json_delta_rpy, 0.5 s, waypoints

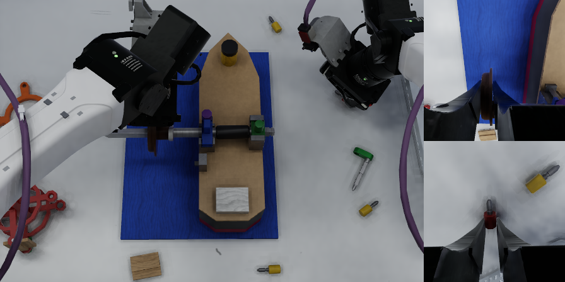R 426 -236 17, 22 25 -94, 81 -58 4, 14. L 347 93 111, 46 5 -89, 2 -100 -5, 13. Camera 4 4 860, 37 0 -93, 2 -100 1

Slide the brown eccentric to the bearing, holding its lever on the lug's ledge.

{"right": {"position": {"x": -1.2, "y": -0.3, "z": -0.1}, "rotation": {"roll": 0.1, "pitch": -0.3, "yaw": -0.1}, "grip": 0.00}, "left": {"position": {"x": -7.4, "y": -14.5, "z": 23.3}, "rotation": {"roll": -2.0, "pitch": -10.6, "yaw": 1.3}, "grip": 0.12}}
